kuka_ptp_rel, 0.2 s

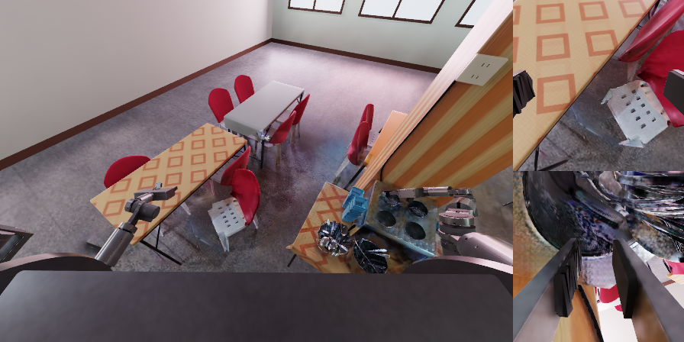R joints 126 -48 4 -28 -8 69 96, 641 -829 299, 49 26 -83, -21 96 17, 22. L joints 82 81 -94 -81 12 44 -19, 640 535 336, 74 0 -67, 3 -100 3, 96. Torso joints 379. Base. Camera 60 -1 1200, 64 1 -77, 1 -100 0

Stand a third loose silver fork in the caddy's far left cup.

R: PTP_REL {A1 0.18, A2 -0.92, A3 -0.90, A4 -4.13, A5 0.64, A6 3.32, A7 0.00}
R: GRIP(22.1)
